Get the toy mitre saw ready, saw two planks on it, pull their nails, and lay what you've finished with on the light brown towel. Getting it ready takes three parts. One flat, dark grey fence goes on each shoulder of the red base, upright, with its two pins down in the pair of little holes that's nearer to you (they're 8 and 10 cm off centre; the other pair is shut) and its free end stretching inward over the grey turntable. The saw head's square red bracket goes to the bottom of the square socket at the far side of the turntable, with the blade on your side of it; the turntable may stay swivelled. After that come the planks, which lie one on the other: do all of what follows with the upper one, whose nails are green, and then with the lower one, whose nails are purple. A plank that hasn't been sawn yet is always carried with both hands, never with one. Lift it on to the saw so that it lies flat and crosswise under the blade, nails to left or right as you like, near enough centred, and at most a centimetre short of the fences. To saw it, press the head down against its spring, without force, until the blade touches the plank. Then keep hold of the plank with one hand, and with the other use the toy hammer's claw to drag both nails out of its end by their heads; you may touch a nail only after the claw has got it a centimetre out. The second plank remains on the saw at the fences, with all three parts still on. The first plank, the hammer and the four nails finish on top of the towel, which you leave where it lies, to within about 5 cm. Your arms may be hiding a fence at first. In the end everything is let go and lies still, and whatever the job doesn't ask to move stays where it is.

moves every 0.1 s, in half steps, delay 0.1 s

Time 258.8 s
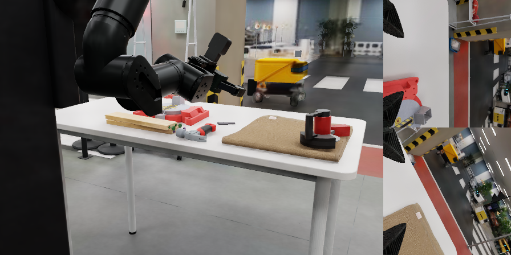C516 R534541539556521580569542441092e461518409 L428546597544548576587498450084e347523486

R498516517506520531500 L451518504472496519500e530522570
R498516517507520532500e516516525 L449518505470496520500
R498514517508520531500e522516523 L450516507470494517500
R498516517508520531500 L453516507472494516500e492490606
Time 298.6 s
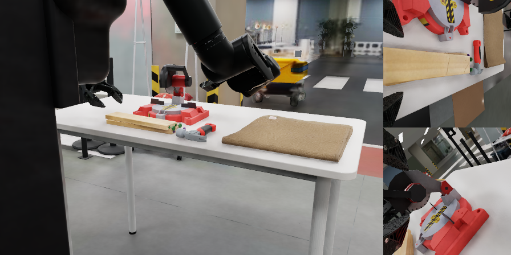C516 R505543576432536564478573435074e520516461 L429571571569557456446500416086e336482555

R492516479516478478500 L498504497
R487516480518476477500e508482537 L498502497
R488514481519476478500e509480538 L498502497
R488510484520476480505 L498502497
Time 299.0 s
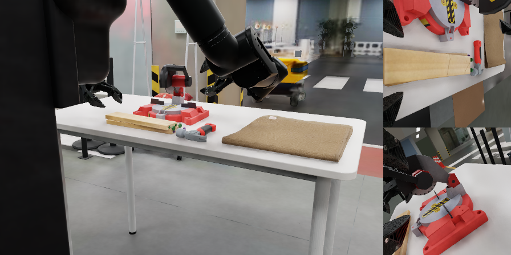C516 R503546570428540557501583444074e523512466 L429572571569558456446500416086e336482555

R490512483519476478505 L498502497
R487510482519476478505 L498502497
R486506485519478478500 L498502497
R486504485522478479500e526478501
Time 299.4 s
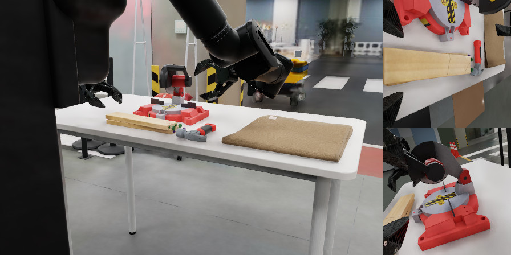C516 R499550566425545549524587457078e525508472 L429572571569558456446500416086e336482555

R486504485522476479500e536474485
R491516474520472473500
R486514478519472476500
R484510479520474477500
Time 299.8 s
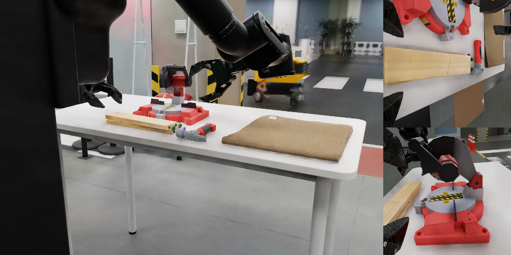C516 R496552563424549543542587476079e530505470 L429572571569558456446500416086e336482555

R486510478519476476500
R483514478519476476500e530482467
R482516476519474476500e536474465
R486522471518472474505
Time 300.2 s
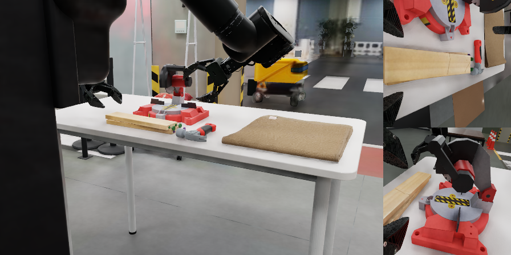C516 R493553559425554538558582498079e533503466 L429572571569558456446500416086e336482555

R484518475519474476505
R483516478519474476505
R482516476519474476500e524478475
R482514476520474477500e522478476
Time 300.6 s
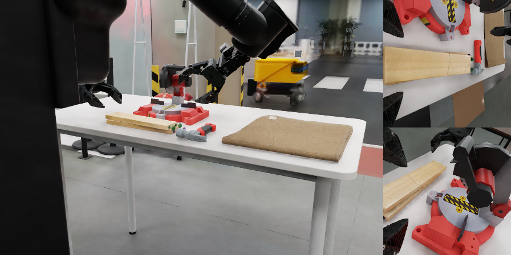C516 R490557555429562533569569520083e537500461 L429572571569558456446500416086e336482555

R486516475519474476500
R482514476519474478500
R482514476520474477500
R485514476520476477500
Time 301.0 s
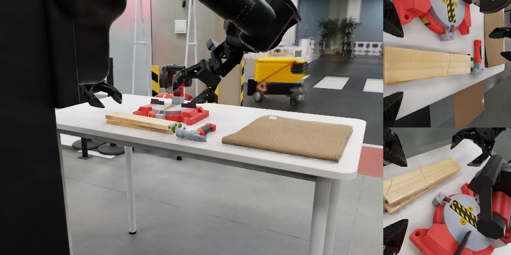C516 R486559550434569529573553542084e541496457 L429572571569558456446500416086e336482555

R482514476519476478500
R482516476519474478500
R482514476520474477500
R483512478520476477500
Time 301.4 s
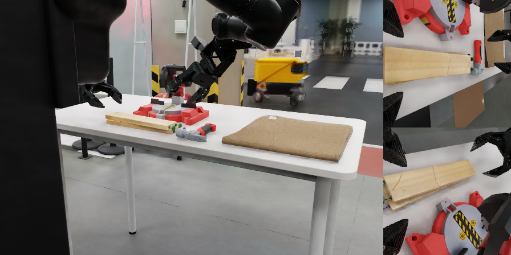C516 R483562546440575529571533562084e543494453 L429572571569558456446500416086e336482555

R483512478519476478500
R483514478518474477500
R482514479518474477500
R483516480517478482500
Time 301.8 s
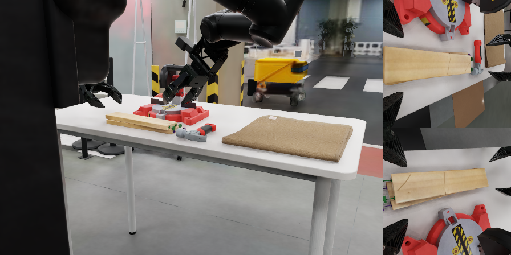C516 R480565542448580529563512577084e544492450 L429572571569558456446500416086e336482555

R487520482514482485500
R496516488508490491500
R496514495
R506516501
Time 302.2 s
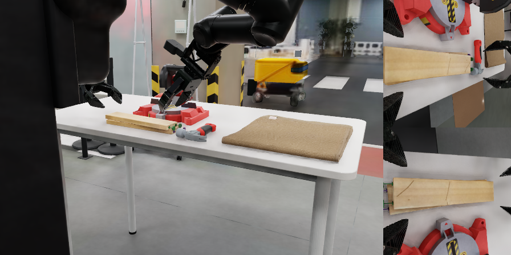C516 R477568539451582530554501584084e545492449 L429572571569558456446500416086e336482555

R503520500
R501518502
R501516502
R501516502
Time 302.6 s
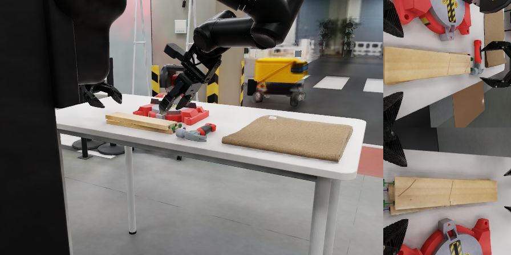C516 R478571539451582530554501584084e544492448 L429572571569558456446500416086e336482555

R502512503
R501506502
hold
hold
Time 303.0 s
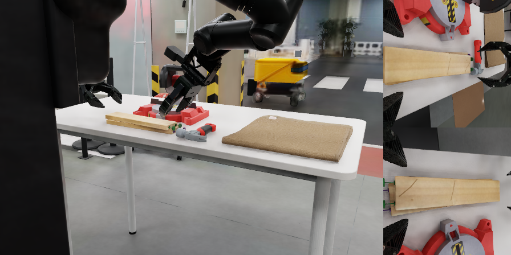C516 R478573539451582531554501584084e544493448 L429572571569558456446500416086e336482555

hold
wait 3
R500512503500500497500 L503510498
R497520502 L505520496
R494520499 L505522496
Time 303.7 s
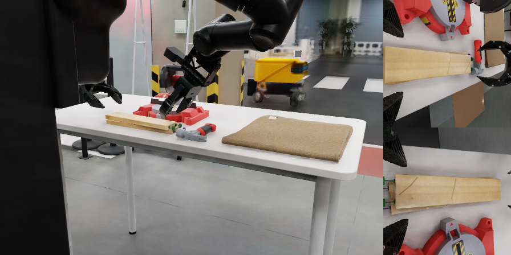C516 R478574540452582531554500584084e544494449 L429573571569557456446500416086e336482555

R497516500 L502518499
R498516501 L500516500
R498516501 L500518500
R500516500 L500518500502498499500
